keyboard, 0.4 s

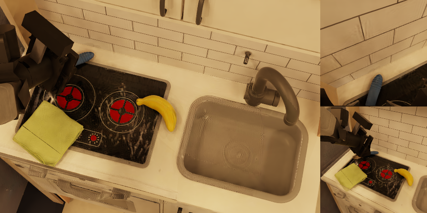R -196 873 426, 47 58 67, 77 11 -63, 45. Camera 915, 0 93 36, 100 0 0

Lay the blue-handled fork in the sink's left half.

> d4 f7 w7 k1 q1 x1
